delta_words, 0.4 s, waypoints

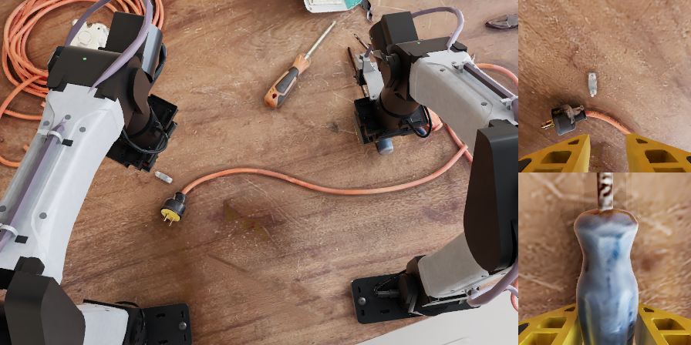R 204 794 256, 1 100 -4, 97 0 23, 29. L -159 694 198, -1 100 -1, 46 1 89, 22. Camera 814, 0 97 22, 100 0 0

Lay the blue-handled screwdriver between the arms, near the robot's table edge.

R left 8 up 84 near 10 tipaway 2 ccw 3 tipleft 1 close 29 L right 0 tipaway 0 open 1
